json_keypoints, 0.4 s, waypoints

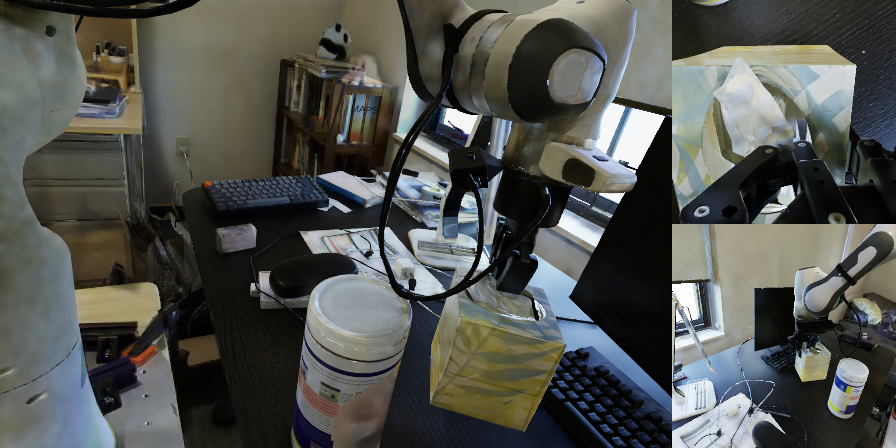R 508 -28 170, -7 -6 -100, 62 78 -9, 25. Camera 91 -337 467, 44 79 -43, 89 -43 13
{"arm": {"points": [516.5, -21.0, 289.4, 493.7, -45.3, 171.9, 521.9, -10.4, 167.9]}}

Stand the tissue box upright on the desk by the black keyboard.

{"arm": {"points": [513.2, -17.4, 237.4, 496.3, -44.4, 119.5, 520.3, -5.9, 116.0]}}
